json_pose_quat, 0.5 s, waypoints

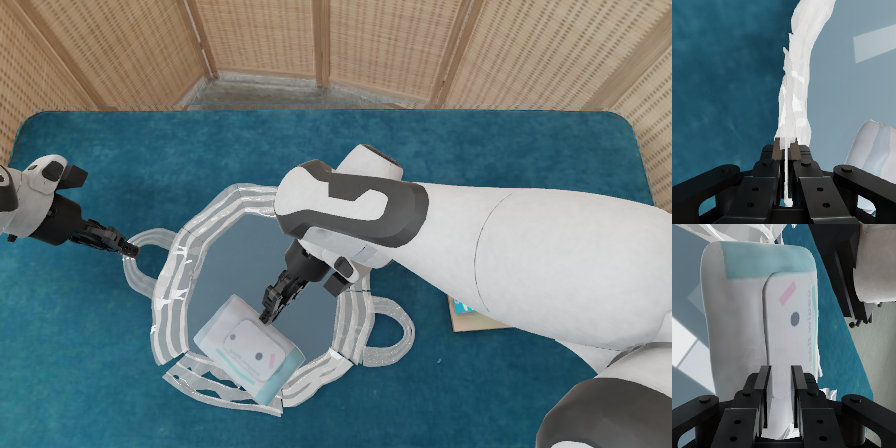R 340 100 101, -63 48 -62, -49 38 79, 13. L 426 366 110, -8 -54 -84, -12 -83 55, 2. Camera 232 -7 856, 35 1 -94, 8 -100 2
{"right": {"position": [0.340, 0.100, 0.101], "rotation": [0.195, 0.398, -0.806, -0.392], "gripper": 0.013}, "left": {"position": [0.426, 0.366, 0.110], "rotation": [0.285, 0.956, -0.069, -0.022], "gripper": 0.002}}

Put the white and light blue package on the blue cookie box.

{"right": {"position": [0.347, 0.099, 0.075], "rotation": [0.191, 0.423, -0.807, -0.364], "gripper": 0.082}, "left": {"rotation": [0.285, 0.956, -0.070, -0.022], "gripper": 0.000}}
